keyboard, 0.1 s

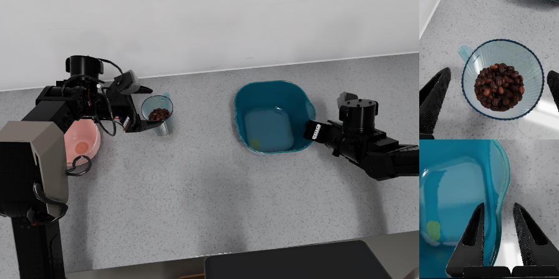R 276 651 322, -22 71 67, 94 33 -3, 31. L -146 607 355, 77 55 31, 37 0 -93, 99. Camera 728, 0 92 40, 100 0 0

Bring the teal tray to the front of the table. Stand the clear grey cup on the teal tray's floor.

R> a1 f4 w3 x5 L> d2 f2 w1
